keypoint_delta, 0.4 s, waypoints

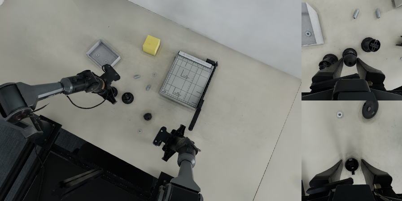R 80 1086 32, -22 97 14, 51 -1 86, 49. L -186 1049 251, 15 98 8, 63 -3 -78, 35. Camera 1101, 0 98 19, 100 0 0

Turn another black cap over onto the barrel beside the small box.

R500500500514499524486500477 L508499503486502509503500489
